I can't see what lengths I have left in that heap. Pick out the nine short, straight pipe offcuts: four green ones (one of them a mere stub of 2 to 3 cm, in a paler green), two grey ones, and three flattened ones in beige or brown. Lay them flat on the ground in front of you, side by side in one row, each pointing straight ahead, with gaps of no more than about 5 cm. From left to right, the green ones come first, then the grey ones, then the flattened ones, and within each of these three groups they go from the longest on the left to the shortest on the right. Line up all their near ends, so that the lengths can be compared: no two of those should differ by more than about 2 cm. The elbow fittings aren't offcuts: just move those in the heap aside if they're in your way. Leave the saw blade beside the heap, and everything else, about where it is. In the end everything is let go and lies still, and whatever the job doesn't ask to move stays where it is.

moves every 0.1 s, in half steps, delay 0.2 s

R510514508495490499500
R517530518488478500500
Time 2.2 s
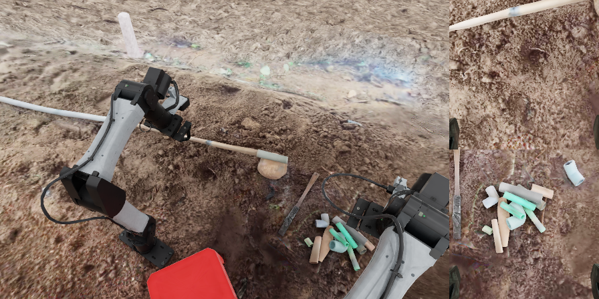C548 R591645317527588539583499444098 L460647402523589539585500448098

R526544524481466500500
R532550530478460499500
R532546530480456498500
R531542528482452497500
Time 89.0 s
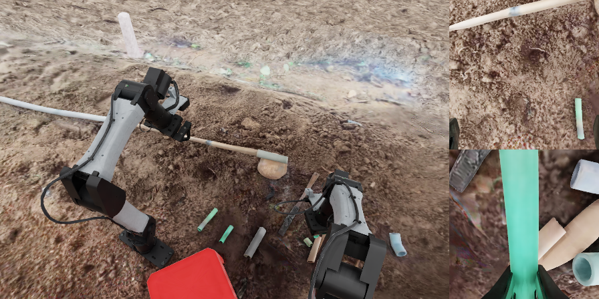C548 R572701338495600497599505511017 L460647402523589539585500448098

R443480511506526494500
R436480510506528494500
R419482513506530494500
R442480512506526494500
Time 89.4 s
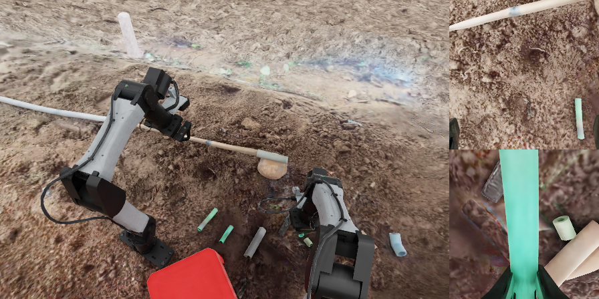C548 R561702339496600496600504502017 L460647402523589539585500448098

R442480512507528496500
R435482513507528496500
R419482513505530497500
R440484513505526497500
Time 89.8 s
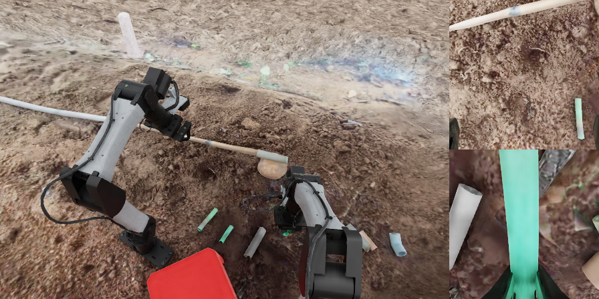C548 R549703341496600495600503492017 L460647402523589539585500448098

R441484514505528497500
R434486518505528497500
R416488522503528498500
R438486525506524499500
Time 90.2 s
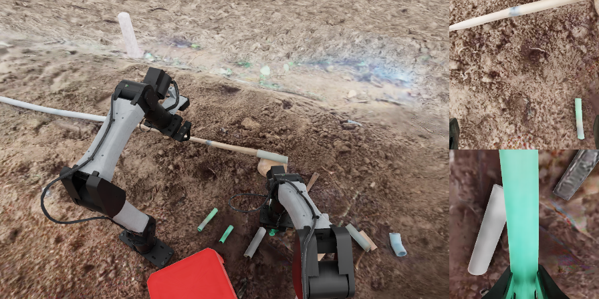C548 R538703341497600494598502482017 L460647402523589539585500448098

R436484526506526499500
R429482526506528499500
R411484527504528500500
R434484523504524500500
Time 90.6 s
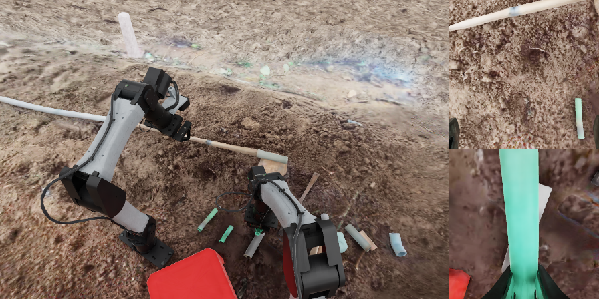C548 R525704343498600494596500472017 L460647402523589539585500448098

R435484520504526500500
R428484520504526500500
R411486523504526500500
R431486518504522500500
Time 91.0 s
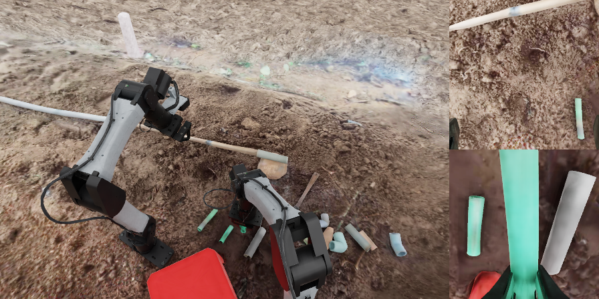C548 R515705344498600493593500464017 L460647402523589539585500448098

R434490518504522500500
R428492520504524500500
R422496521505522501500
R421510517503522501500
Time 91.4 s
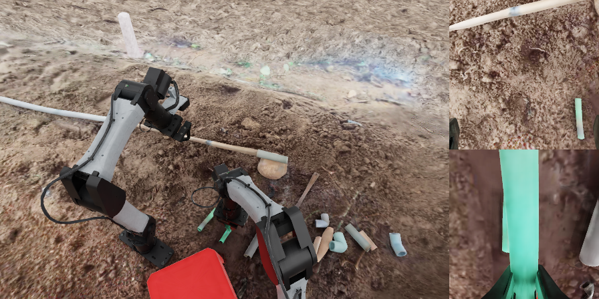C548 R504706346498600493590499456017 L460647402523589539585500448098

R429516517503522501500
R444512515504518502500
R462516514505514501500
R474516518507512503500
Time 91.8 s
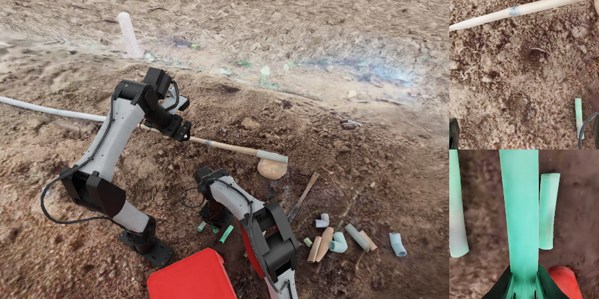C548 R492712346499599490586496449017 L460647402523589539585500448098

R480520514507508503500
R486514508504506500500
R493514500
R493516497
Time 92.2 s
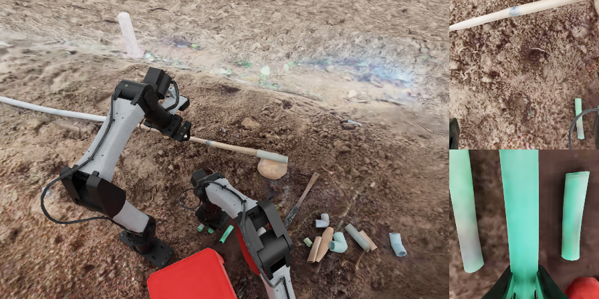C548 R489716349496600493584499445017 L460647402523589539585500448098

R495518496
R496516498
R496512498
R496512498
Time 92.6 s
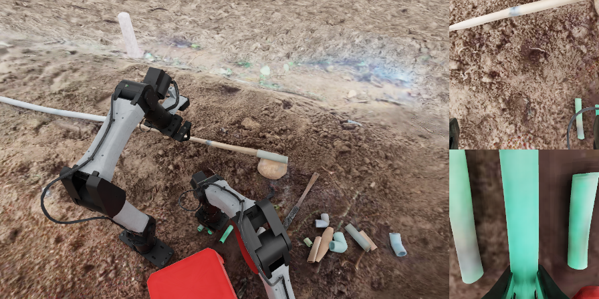C548 R489718349496600493583499444017 L460647402523589539585500448098

R496514498
R496510498
R496504498
R496500498
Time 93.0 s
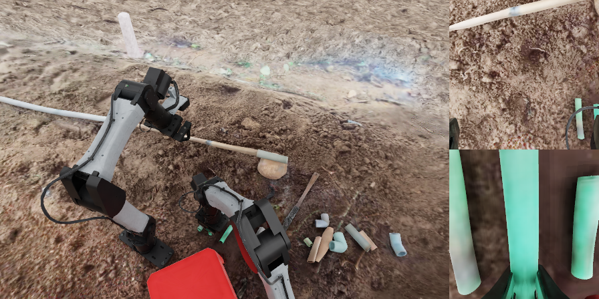C548 R489721349496600493583499444017 L460647402523589539585500448098

R496498500
R496498500
R496498500
R496498500
R496498500
R496498500
R496498500
R496498500
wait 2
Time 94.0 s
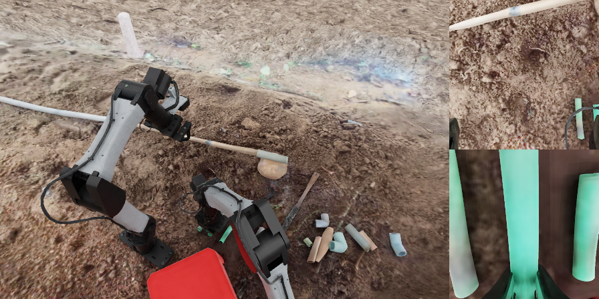C548 R488721348497600493583499444017 L460647402523589539585500448098

R502498503
R502498503
R502498503
R502498503
R502498503
R502498503
R499498503
